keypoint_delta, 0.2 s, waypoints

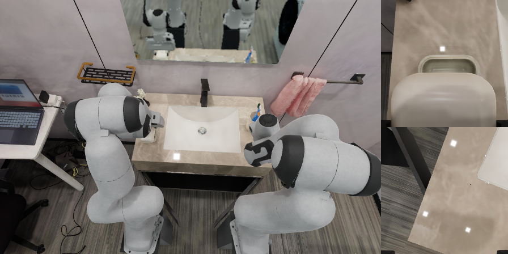R 348 992 478, 17 98 5, -32 1 95, 74. L -248 1051 646, 0 98 19, 100 1 -7, 75. Camera 1136, -1 85 52, 100 1 0

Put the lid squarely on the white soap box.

R500500500498500504501500496 L504513510496500500506501502
